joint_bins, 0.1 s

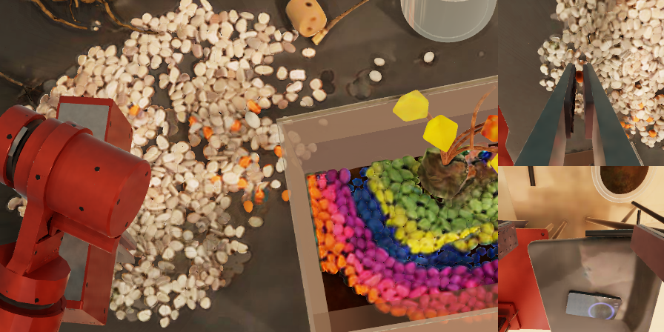R joints 139 -59 -100 -101 51 141 26, 315 -399 117, -1 3 -100, 0 -100 -3, 94. L joints -125 -99 111 -84 -6 121 -111, 465 309 65, -1 0 -100, 100 -7 -1, 5. Camera 242 45 1106, 27 14 -95, 4 -99 -13

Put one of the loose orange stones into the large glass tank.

128 128 128 128 128 128 128 255 118 121 132 127 126 140 127 2
